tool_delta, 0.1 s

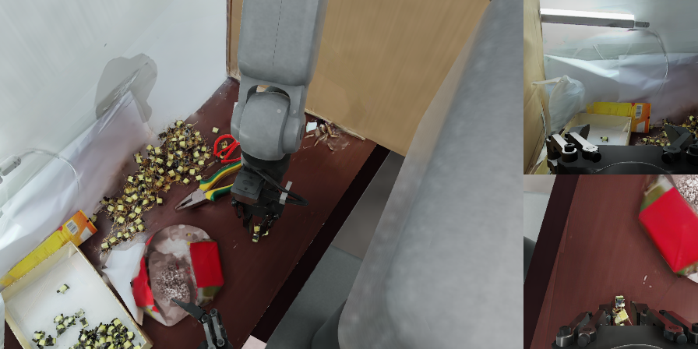R -12 804 283, -6 98 -17, -94 0 33, 23. L -150 624 81, -77 31 56, 59 2 81, 89. Camera 842, 0 89 45, 100 0 0

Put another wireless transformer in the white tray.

R499500515500499499499 L500500500
